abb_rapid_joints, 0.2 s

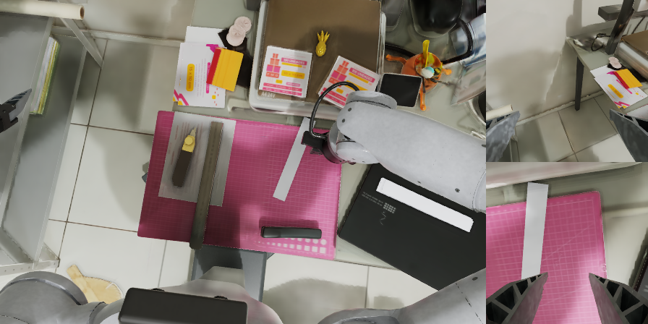R joints 33 -43 -60 -117 168 19 -45, 338 -204 99, 3 2 -100, -14 -99 -2, 37. L joints 151 -36 -160 -120 -55 41 -37, 357 396 280, 76 -30 -58, -38 -92 -2, 83. Camera 139 -43 947, 19 2 -98, 12 -99 0
T_ROB_R: MoveAbsJ [33.0,-42.8,-60.1,-116.5,168.1,19.5,-45.5], vmax, fine, tool0;
T_ROB_R: g_MoveTo 37.3;
T_ROB_L: MoveAbsJ [150.6,-36.4,-159.7,-120.2,-55.4,41.3,-36.7], vmax, fine, tool0;
T_ROB_L: g_MoveTo 82.6;

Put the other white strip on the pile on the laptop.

T_ROB_R: MoveAbsJ [21.2,-48.0,-45.6,-113.3,177.6,9.1,-55.5], vmax, fine, tool0;
T_ROB_R: g_MoveTo 38.2;
